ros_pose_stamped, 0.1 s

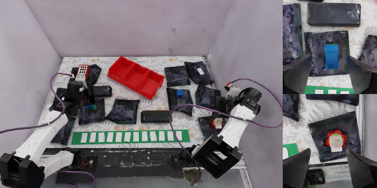R 202 -456 158, 49 -6 -87, -13 -99 -1, 68. L 308 256 163, 75 5 -66, 6 -100 -1, 68. Camera -126 -34 912, 52 -1 -85, -2 -100 0
right_pose: {position: {x: 0.2019, y: -0.4563, z: 0.1577}, orientation: {x: 0.965, y: -0.066, z: 0.254, w: 0.012}}
right_gripper: {position: 0.0680}
left_pose: {position: {x: 0.3077, y: 0.2564, z: 0.1628}, orientation: {x: -0.911, y: -0.027, z: -0.411, w: 0.016}}
left_gripper: {position: 0.0684}

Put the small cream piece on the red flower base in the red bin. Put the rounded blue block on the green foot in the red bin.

right_pose: {position: {x: 0.1893, y: -0.4717, z: 0.1622}, orientation: {x: 0.968, y: -0.005, z: 0.250, w: -0.001}}
right_gripper: {position: 0.0678}
left_pose: {position: {x: 0.3067, y: 0.2555, z: 0.1648}, orientation: {x: -0.910, y: -0.028, z: -0.414, w: 0.016}}
left_gripper: {position: 0.0682}
